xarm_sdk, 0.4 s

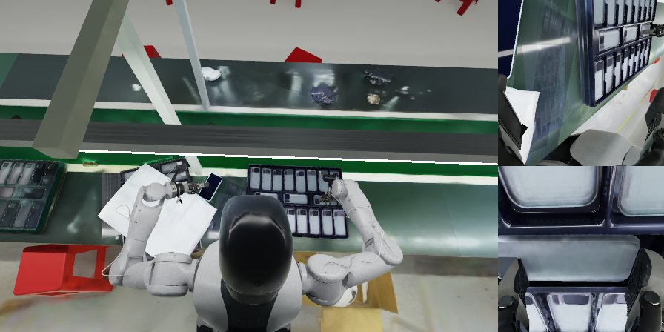R 371 -444 44, 1 -1 -100, -1 -100 1, 94. L 385 239 199, 33 -74 -59, -5 -64 77, 115. Camera 54 9 1323, 37 0 -93, 3 -100 1
right.set_servo_cartesian([371.0, -444.2, 43.6, 179.7, -0.4, -0.3])
right.set_gripper_position(660)
left.set_servo_cartesian([385.4, 238.5, 198.8, 127.6, -14.1, 13.2])
left.set_gripper_position(813)

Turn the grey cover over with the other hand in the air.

right.set_servo_cartesian([372.5, -444.7, 90.7, 179.8, -0.8, -0.3])
right.set_gripper_position(368)
left.set_servo_cartesian([385.1, 238.8, 198.6, 127.7, -14.0, 13.2])
left.set_gripper_position(808)
